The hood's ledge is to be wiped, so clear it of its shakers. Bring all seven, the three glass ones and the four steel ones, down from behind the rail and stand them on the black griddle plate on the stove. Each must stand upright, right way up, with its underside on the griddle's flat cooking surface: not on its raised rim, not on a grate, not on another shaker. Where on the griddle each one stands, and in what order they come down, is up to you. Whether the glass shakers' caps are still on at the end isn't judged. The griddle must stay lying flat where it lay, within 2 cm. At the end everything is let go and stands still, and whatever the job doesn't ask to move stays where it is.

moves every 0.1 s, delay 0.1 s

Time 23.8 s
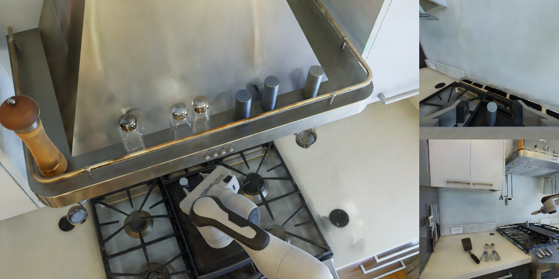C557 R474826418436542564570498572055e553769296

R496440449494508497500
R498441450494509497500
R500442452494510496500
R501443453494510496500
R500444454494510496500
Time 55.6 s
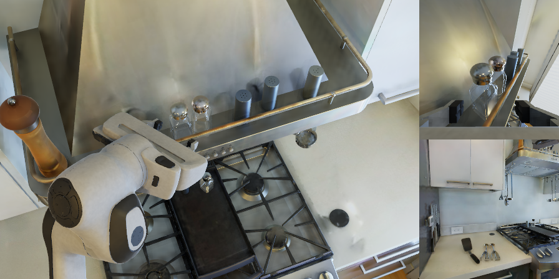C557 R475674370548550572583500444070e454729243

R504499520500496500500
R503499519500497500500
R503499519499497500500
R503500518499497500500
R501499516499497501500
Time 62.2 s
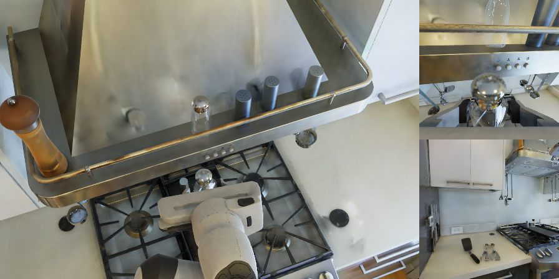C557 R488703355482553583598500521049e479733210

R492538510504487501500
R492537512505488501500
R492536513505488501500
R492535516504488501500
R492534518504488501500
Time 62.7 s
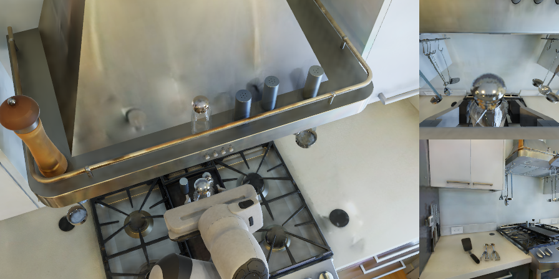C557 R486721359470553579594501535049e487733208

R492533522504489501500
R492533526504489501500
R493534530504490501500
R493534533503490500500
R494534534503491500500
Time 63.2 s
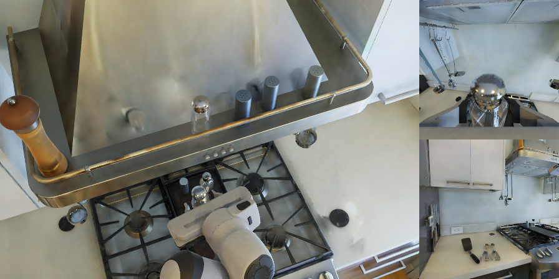C557 R483738363459552575588501547049e496732210

R494534535503491500500
R494534535503491500500
R494534535503491500500
R495534535503491500500
R495534535503492500500
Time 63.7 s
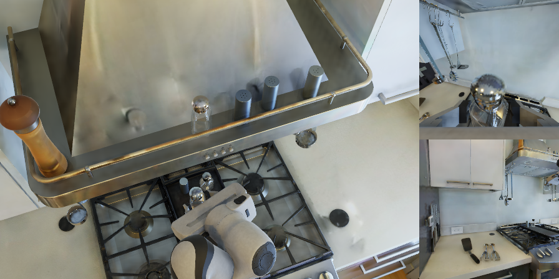C557 R481755370449552569581501559049e505728219

R496535536503492500500
R496536536503493500500
R496536537503493499500
R497535538503495499500
R497534540503497498500
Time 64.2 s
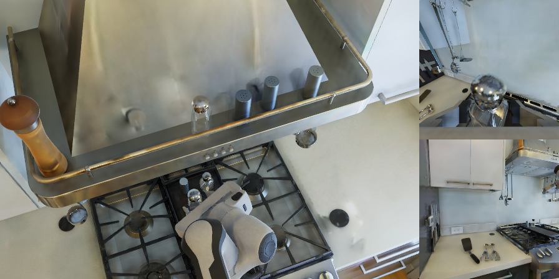C557 R479772377440551562573503569049e510724232

R497533541503499498500
R498534542503500498500
R498535543503501497500
R498536543503502497500
R498536544503502497500
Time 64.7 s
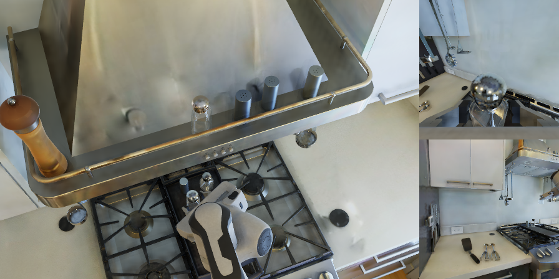C557 R477788384437550560570503571049e509722247

R498537544503502497500
R497537544502502497500
R498538544503501497500
R497539545503501497500
R497541545503501497500
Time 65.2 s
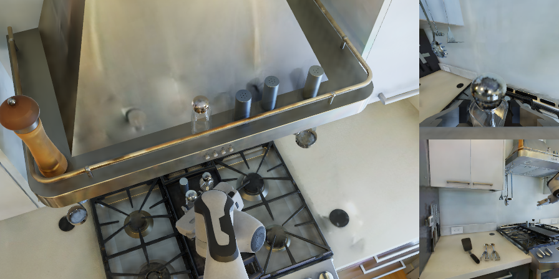C557 R475805392438550560571504571049e499720264

R497542545503501497500
R497543545503501497500
R497544545503501497500
R498544545504501497500
R499545545504501497500
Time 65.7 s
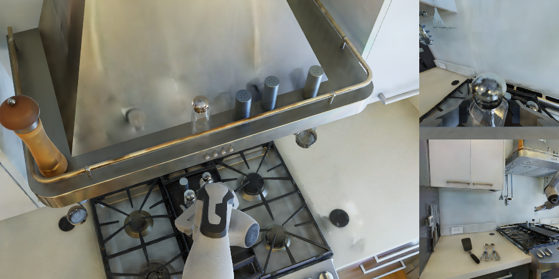C557 R473821400438551560571504570049e486724280

R499546544504501498500
R498548543504501498500
R498550541504500498500
R497551540503500498500
R498551536503500498500
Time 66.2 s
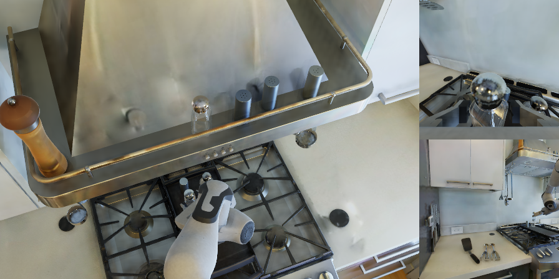C557 R472836407439551560571503570049e477731294

R499549532504500499500
R499544528504500499500
R500538525504500500500
R500527523504501500500
R500522521505501500500
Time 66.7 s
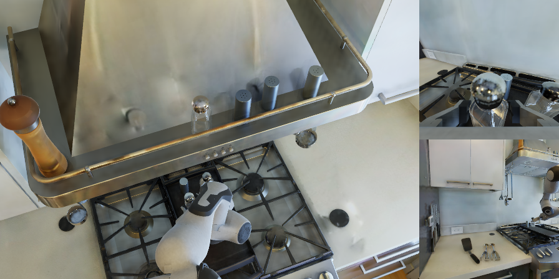C557 R471851411439553559571503570049e471740305

R500518520505501500500
R500517519505500500500
R500517518505500500500
R500514518505500500500
R500515518504500500500
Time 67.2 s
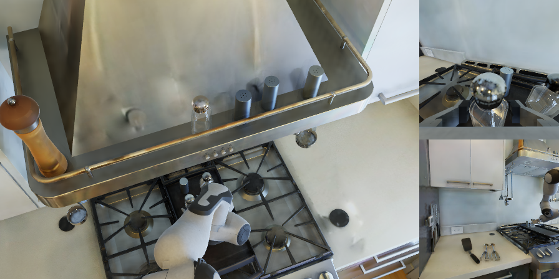C557 R471856411439553559571502570049e470743308

R500515518504501501500
R500516518504501501500
R500515518505501501500
R500513518505500500500
R500510518505500500500
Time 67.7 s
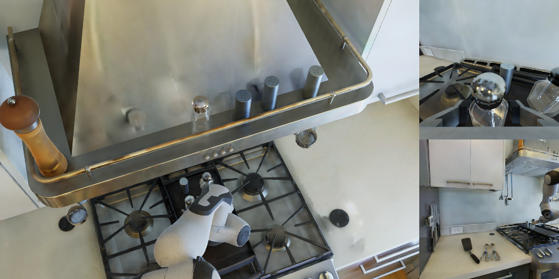C557 R471859411439553560571502570049e470745309

R500508518504500500500
R499507517504501501500
R499507517504501501500
R500507515504500500500
R500506511
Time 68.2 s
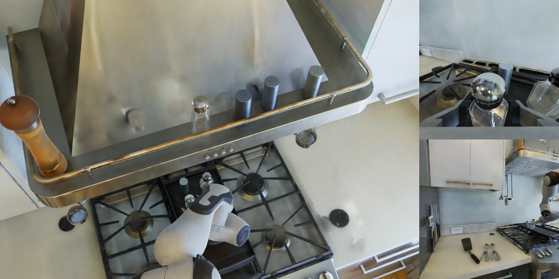C557 R471860414439551561571501570049e470746311

R500504506
R500501502
hold
R500501497
R500501497
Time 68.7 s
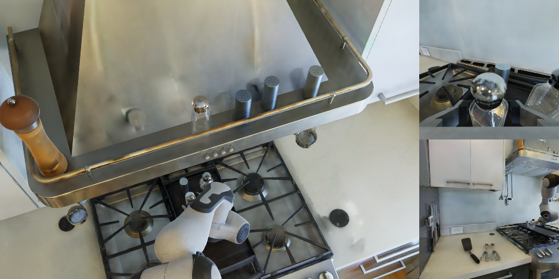C557 R471861417439550562571500570049e470749313

R500501497
R500501497
R500501497
R500501497
R500501497499500500526
R500501497499500500526
R500500498499500500517
R500498500
R501496502
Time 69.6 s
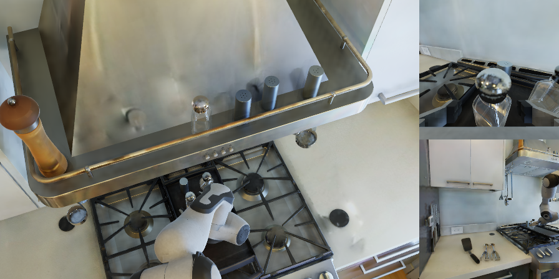C557 R471862415439550561571500570075e469749313

R500496502
R500496502
R500496502
R500496501
R501496501
R506485494
R512474488
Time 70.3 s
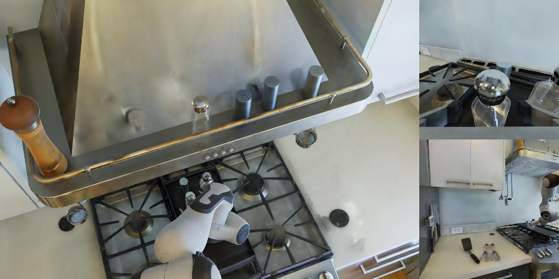C557 R471862416439550562571500570074e470748312

R520455477
R525439466499501501500
R523426457499503502500
R513441462498503503500
R506440458498503503500
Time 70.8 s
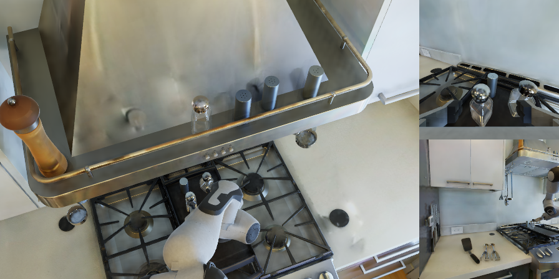C557 R482843411443550565573496568074e477737301

R500440457497504503500
R500434455497506503500
R499426453497507503500
R500422451498507504500
R498443459499504505500
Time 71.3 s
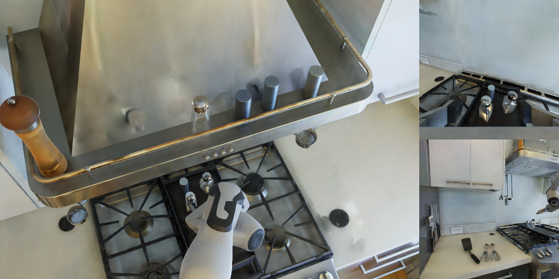C557 R484822402449552569579496562074e487725282

R498444459499504505500
R498445458498505504500
R498438458498506503500
R497429456499507503500
R499425454500507503500
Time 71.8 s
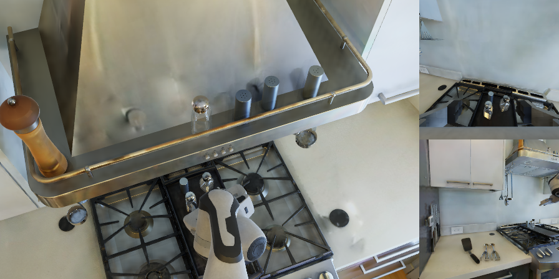C557 R486799392455552573584497554074e501720257

R502425452500507503500
R505428451500507503500
R506432451500508503500
R507435452499508502500
R506438453498508501500
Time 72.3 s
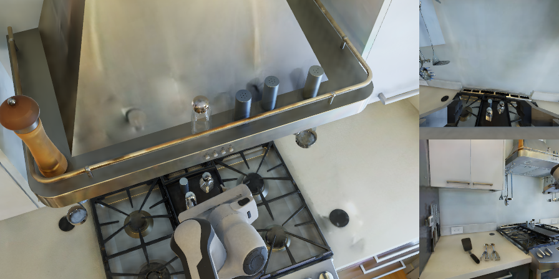C557 R488764378463548579590498543074e503725228

R506438455497508501500
R506439456497508500500
R505436460497508500500
R505434464497509501500
R504431471497509501500
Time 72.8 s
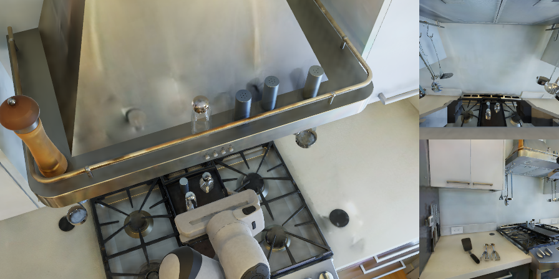C557 R490739365471548583594498534074e491732210

R504431476496509500500
R503430483496509500495
R502429489496509500495
R501428495495509500500
R501428501495509500500
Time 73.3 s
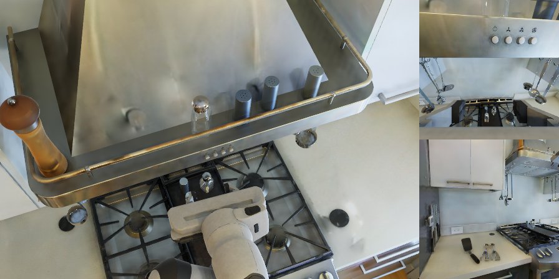C557 R490706355480546586597498523066e481734208

R501427511495509501500
R501427519495509501500
R502431524494508501500
R502435526494508501500
R504450524494506501500
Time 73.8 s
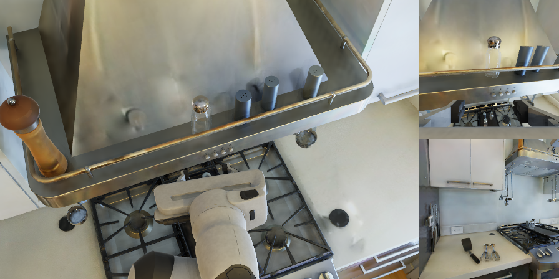C557 R488680354487546588599499516066e478730215

R504462521495505501500
R505480516495504500500
R505492512495504500500
R504500508495504500500
R503503506496503500500
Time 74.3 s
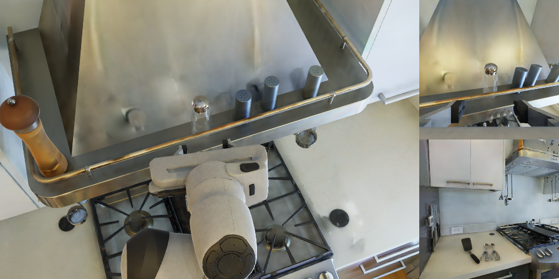C557 R488668359489547588599499513066e480725226

R503504505496503500500
R503504505496503501500
R503503505497503501500
R502501504
R501500503
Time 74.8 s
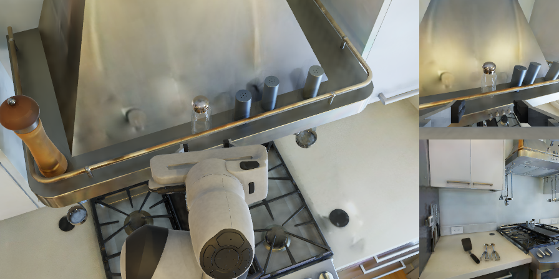C557 R489668359491549587599500511066e479724227

hold
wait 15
R500502501
R499502502
R497506515
R495511528
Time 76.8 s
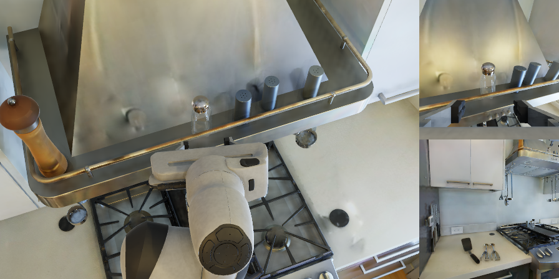C557 R489668360491550586599500510066e480724229

R496509528
R498509534
R499507535
R501503529
R500502527
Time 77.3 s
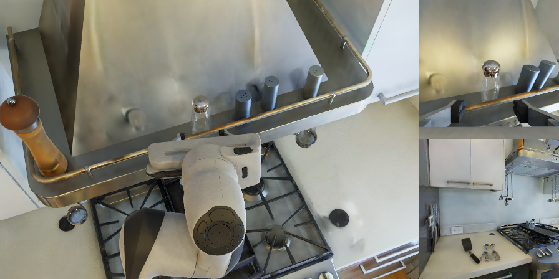C557 R487672368491551586599500510066e480723232

R500500525
R500498524
R500497522
R501496521
R501496520
